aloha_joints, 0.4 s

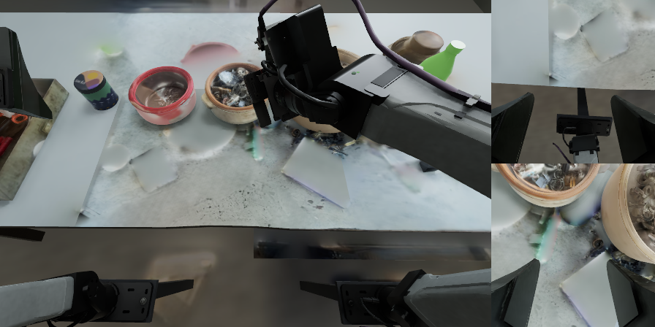R joints 38 97 84 -29 19 4, 389 -70 199, 75 17 -64, 35 -92 17, 76. L joints 12 86 110 -86 5 9, 278 361 305, 47 2 -88, 3 -100 -1, 85. Camera 55 0 564, 45 1 -89, 1 -100 0
[0.216, 1.495, 1.913, -1.501, 0.080, 0.161, 0.98, 0.669, 1.690, 1.463, -0.511, 0.338, 0.077, 0.87]

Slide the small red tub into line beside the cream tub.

[0.216, 1.495, 1.913, -1.501, 0.080, 0.161, 0.99, 0.388, 1.506, 1.565, -0.926, 0.177, -0.025, 0.94]
